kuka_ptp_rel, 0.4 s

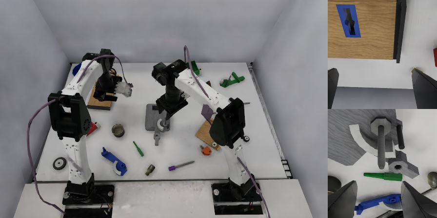R joints 39 126 124 -89 -1 92, 304 -12 141, -2 0 -100, -80 -60 1, 44. L joints -10 123 113 -74 -4 89, 440 284 117, 11 5 -99, -98 14 -10, 74. Camera -109 9 852, 53 -2 -85, -2 -100 1

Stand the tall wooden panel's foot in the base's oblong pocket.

R: PTP_REL {A1 -0.03, A2 -0.04, A3 -0.06, A4 0.02, A5 0.00, A6 -0.03}
R: GRIP(44.4)
L: PTP_REL {A1 2.19, A2 2.98, A3 1.46, A4 0.65, A5 0.62, A6 0.47}
L: GRIP(74.0)
